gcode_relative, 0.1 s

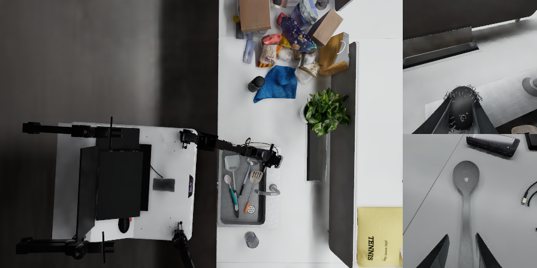R 371 -597 79, 71 29 -64, 36 -93 -2, 35. L 538 193 155, 83 -26 -49, -29 -96 0, 26. Camera 67 349 2000, 2 -1 -100, 100 6 1

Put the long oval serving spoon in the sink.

T1 G91 G1 X0.9 Y0.0 Z-1.4 A0.1 B-0.2 C0.2 S35.8
T2 G91 G1 X0.0 Y0.0 Z0.0 A0.0 B0.0 C0.0 S0.0
